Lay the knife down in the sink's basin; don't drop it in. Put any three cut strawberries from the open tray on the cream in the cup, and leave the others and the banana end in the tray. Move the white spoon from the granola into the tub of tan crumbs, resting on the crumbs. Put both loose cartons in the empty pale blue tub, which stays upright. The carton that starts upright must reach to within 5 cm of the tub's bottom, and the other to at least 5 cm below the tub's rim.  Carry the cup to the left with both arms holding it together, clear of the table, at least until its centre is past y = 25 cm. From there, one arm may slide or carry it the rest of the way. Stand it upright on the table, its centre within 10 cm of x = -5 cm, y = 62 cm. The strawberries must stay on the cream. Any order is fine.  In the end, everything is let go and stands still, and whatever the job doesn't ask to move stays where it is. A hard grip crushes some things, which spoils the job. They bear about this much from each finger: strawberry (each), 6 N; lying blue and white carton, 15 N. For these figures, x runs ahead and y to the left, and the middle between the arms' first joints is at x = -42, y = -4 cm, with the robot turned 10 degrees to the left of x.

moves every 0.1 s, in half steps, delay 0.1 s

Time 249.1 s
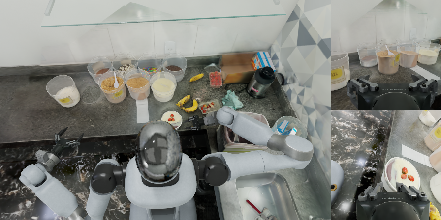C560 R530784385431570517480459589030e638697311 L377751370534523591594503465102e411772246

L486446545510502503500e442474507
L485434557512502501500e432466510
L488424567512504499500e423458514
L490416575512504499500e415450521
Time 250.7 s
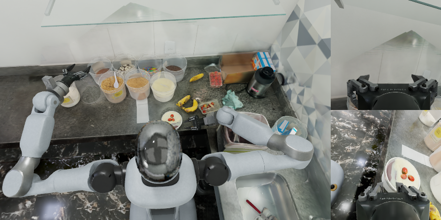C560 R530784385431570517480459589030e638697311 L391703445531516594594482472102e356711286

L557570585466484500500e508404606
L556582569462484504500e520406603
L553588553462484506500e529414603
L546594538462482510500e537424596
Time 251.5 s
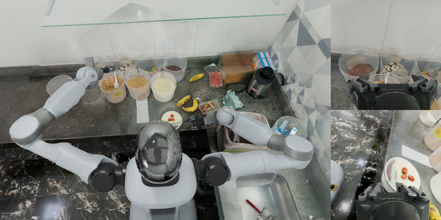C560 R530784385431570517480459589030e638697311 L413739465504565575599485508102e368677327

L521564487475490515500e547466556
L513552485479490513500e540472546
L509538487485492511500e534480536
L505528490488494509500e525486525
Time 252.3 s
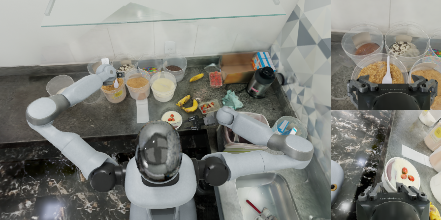C560 R530784385431570517480459589030e638697311 L417752461490578562598499518102e379669340

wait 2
L498512506500500500492
L495522514498500500492
L493526520498500500484
L489524525500500500484
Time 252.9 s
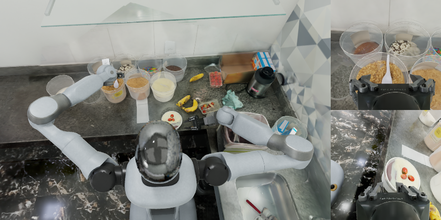C560 R530784385431570517480459589030e638697311 L417755463490578562598499517094e379670342

L489528523500500500484
L487530523500498500484
L490534529500498500484
L488538533500500500484
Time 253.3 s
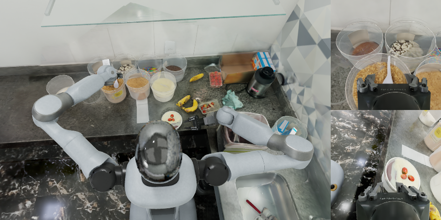C560 R530784385431570517480459589030e638697311 L416762468490578562599499517069e382673346

L488538531500500500484
L488536529500498502484
L491530526502498502484
L493526524500500500484
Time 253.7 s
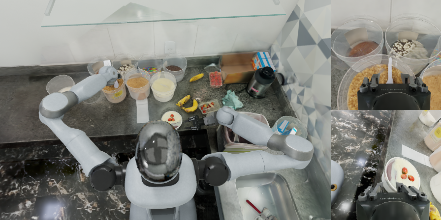C560 R530784385431570517480459589030e638697311 L414769473490578562599499517050e384676350

L493514514500500500484
L494502506500498500484
L498498502500498500484
L498498502500500500484
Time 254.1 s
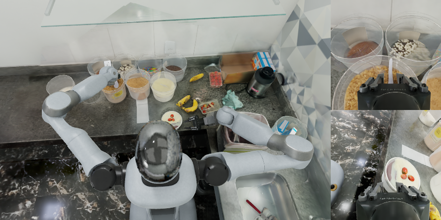C560 R530784385431570517480459589030e638697311 L413771475490578562598499518025e385678352

L500500502500500500485
L498500502500500500487
L500500500500500500490
L500500500500500500492
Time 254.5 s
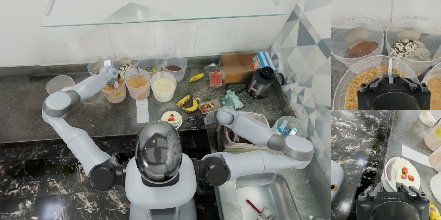C560 R530784385431570517480459589030e638697311 L413771475490578562598499518010e385677352

L500500500500500500495
L500500500500500500495
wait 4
L500482498
L500464498
L502434496
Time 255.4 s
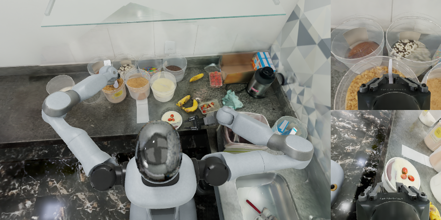C560 R530784385431570517480459589030e638697311 L413769475490578561598499518010e385676352

L502418494
L516410491504510500491
L527416485504520498491
L547450475504536498491
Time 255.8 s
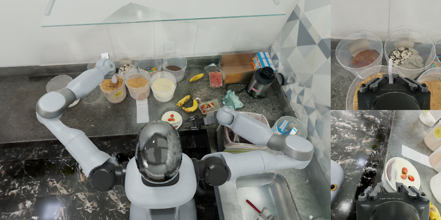C560 R530784385431570517480459589030e638697311 L416751473494578563599499510010e383671346

L561478473508550498491
L568510466504554498491e484488471
L571516470502552498491e501478484
L571516480498552502491
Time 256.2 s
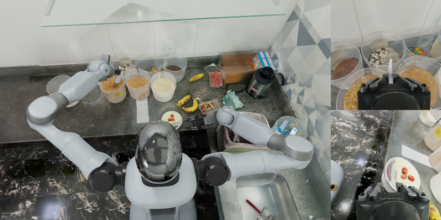C560 R530784385431570517480459589030e638697311 L428749469517575564597498477010e380669341

L575518488494552504491
L578512506488548509491e575466556
L579508520485546513491e610456576
L566500533487540517491
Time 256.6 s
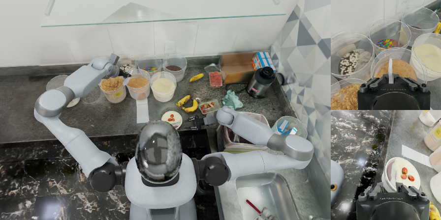C560 R530784385431570517480459589030e638697311 L447754466537580547581498441010e389665348

L550500535487530515491
L534500528491520511491e597494551
L521496525494512506491e580492534
L499498514498504506491
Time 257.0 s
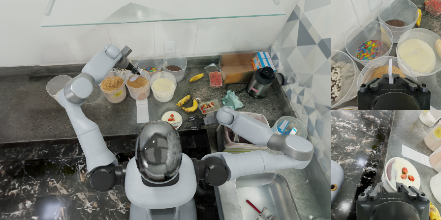C560 R530784385431570517480459589030e638697311 L460754470539587531566498425010e410662361

L495498510
L494500502
hold
hold
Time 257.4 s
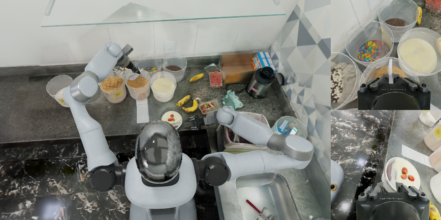C560 R530784385431570517480459589030e638697311 L460754471537588530565499424010e414662363

hold
L498514502
L498528504
L498552500
L498564500e513518515
L502574498e517520517
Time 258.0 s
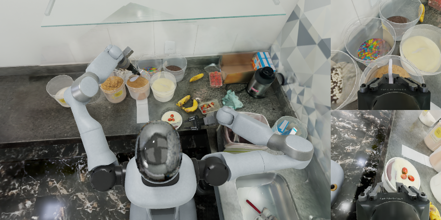C560 R530784385431570517480459589030e638697311 L459761472537587531565499424010e414664364

L500578496
L502562494
L502546494
L502532498
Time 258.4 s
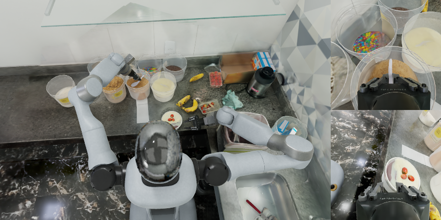C560 R530784385431570517480459589030e638697311 L459775472537588531565499424010e416669367

L502528498
L502514498500500500519
L502504500500500500519
L502500500500500498515
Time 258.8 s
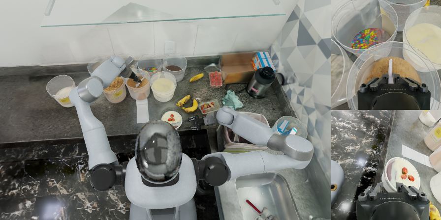C560 R530784385431570517480459589030e638697311 L459778472537588531565499424024e416671368

L502500498500500498505
Le508496502
Le508496502
hold
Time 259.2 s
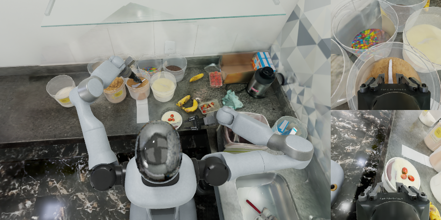C560 R530784385431570517480459589030e638697311 L459778472537587531565499424028e416671368

hold
hold
hold
hold
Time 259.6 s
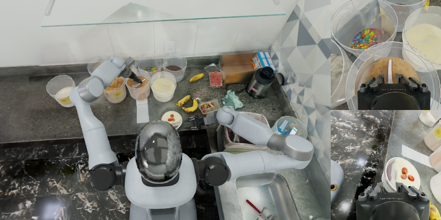C560 R530784385431570517480459589030e638697311 L459778472538587531565499424028e417670368

hold
hold
hold
L498480500
L498462498
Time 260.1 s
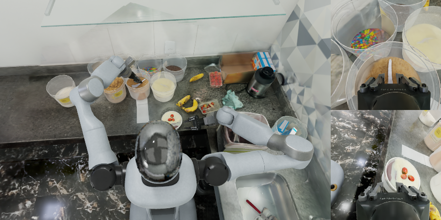C560 R530784385431570517480459589030e638697311 L459778471538587531565499424028e417670368

L494432498
L490416495
L490404493
L489406491
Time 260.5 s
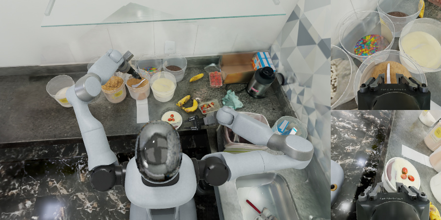C560 R530784385431570517480459589030e638697311 L458761470538587531565499424028e416661363

L510424463498500496500e504442462
L529440436498500492500e499434450
L551478409496502492500
L563504397493502490500
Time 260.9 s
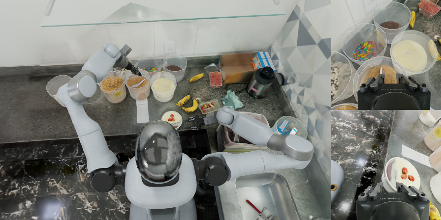C560 R530784385431570517480459589030e638697311 L462748462541586531565496424028e416651355

L568518388491502488500
L570512392493504488500
L570512392493504488500e500462458
L570512392493502488500e506464460
